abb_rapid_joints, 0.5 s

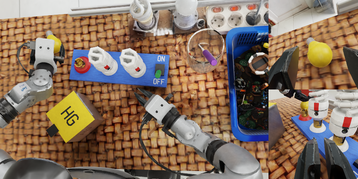R joints -39 -74 86 -16 53 -40 -5, 249 -72 96, 60 78 -18, 79 -61 -1, 9. L joints -70 70 -79 -5 -88 18 48, 398 214 83, 84 18 -51, -3 -93 -37, 61. Camera 145 -202 853, 15 19 -97, 4 -98 -18
T_ROB_R: MoveAbsJ [-39.5,-73.6,86.4,-15.7,53.0,-40.1,-5.2], vmax, fine, tool0;
T_ROB_R: g_MoveTo 9.5;
T_ROB_L: MoveAbsJ [-70.0,70.3,-78.6,-4.8,-87.5,18.4,48.0], vmax, fine, tool0;
T_ROB_L: g_MoveTo 61.4;

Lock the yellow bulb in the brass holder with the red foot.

T_ROB_R: g_MoveTo 8.5;
T_ROB_L: MoveAbsJ [-65.4,69.2,-76.9,-5.1,-92.1,11.9,51.0], vmax, fine, tool0;
T_ROB_L: g_MoveTo 62.4;
